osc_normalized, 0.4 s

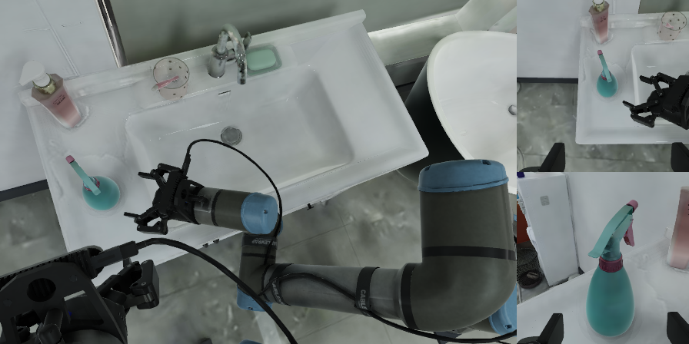R 533 337 115, 52 72 -47, 81 -58 1, 87. L 371 394 436, 49 4 -87, -1 -100 -4, 88. Camera 324 283 930, 19 -26 -95, -37 -91 18

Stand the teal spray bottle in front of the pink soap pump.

done
